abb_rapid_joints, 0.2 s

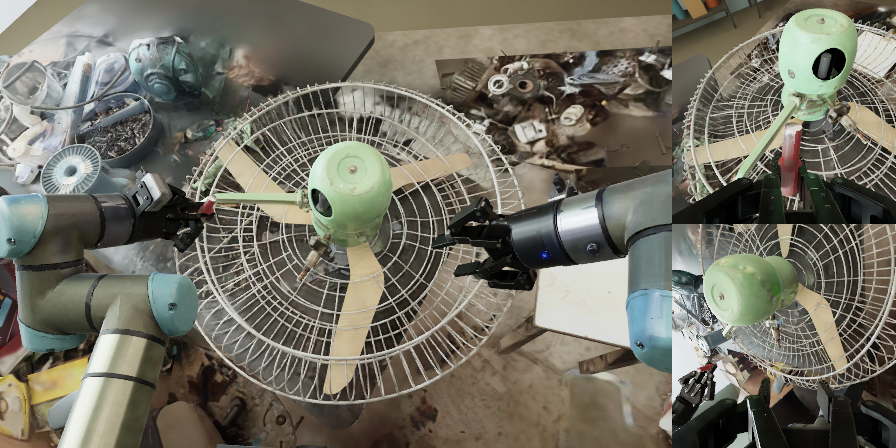R joints 75 -112 105 -73 -46 197, 366 -74 398, 6 70 -71, -57 -56 -60, 50. L joints 90 -107 117 -128 -111 235, 470 343 328, 43 -37 -82, -82 -54 -19, 17. Camera 153 3 1021, 39 13 -91, 5 -99 -13
T_ROB_R: MoveAbsJ [74.7,-112.3,105.2,-72.7,-45.8,197.4], vmax, fine, tool0;
T_ROB_R: g_MoveTo 50.3;
T_ROB_L: MoveAbsJ [90.2,-106.6,116.6,-128.4,-111.4,235.1], vmax, fine, tool0;
T_ROB_L: g_MoveTo 17.2;

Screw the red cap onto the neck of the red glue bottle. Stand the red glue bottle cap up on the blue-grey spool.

T_ROB_R: g_MoveTo 50.1;
T_ROB_L: MoveAbsJ [101.1,-101.1,116.1,-136.0,-116.8,236.6], vmax, fine, tool0;
T_ROB_L: g_MoveTo 0.2;
